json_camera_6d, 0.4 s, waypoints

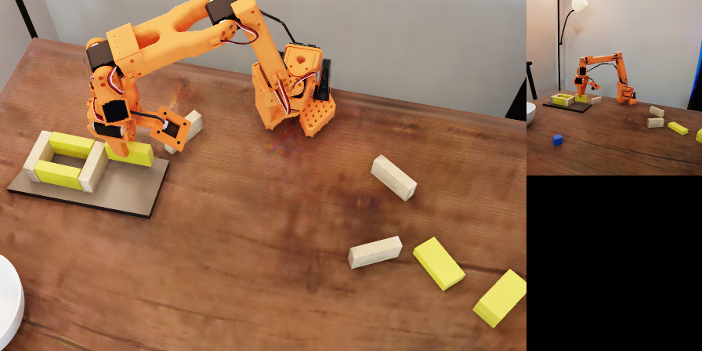R -174 -32 788, -1 53 85, 22 -83 52, 14. Camera 700, 0 -54 -84
{"arm": {"position": [-0.174, -0.032, 0.788], "rotation": [-0.975, -0.192, 0.112, 0.222, -0.827, 0.516], "gripper": 0.014}}

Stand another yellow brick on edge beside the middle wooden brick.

{"arm": {"position": [-0.177, -0.028, 0.796], "rotation": [-0.976, -0.187, 0.111, 0.217, -0.829, 0.515], "gripper": 0.000}}
